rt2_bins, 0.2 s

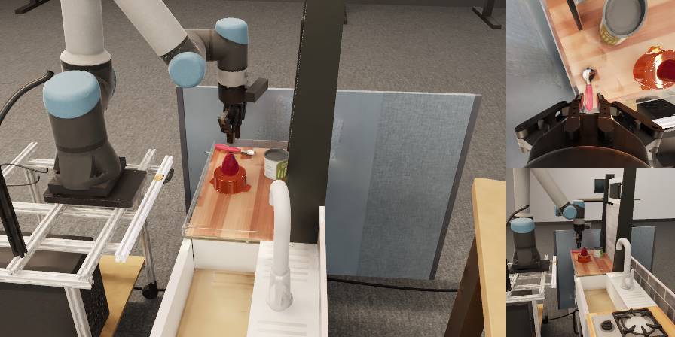R 322 202 56, -1 4 -100, -28 -96 -3, 28. Camera 490 -933 668, -9 84 -53, 99 10 0

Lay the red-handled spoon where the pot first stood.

0 128 128 122 128 128 128 172
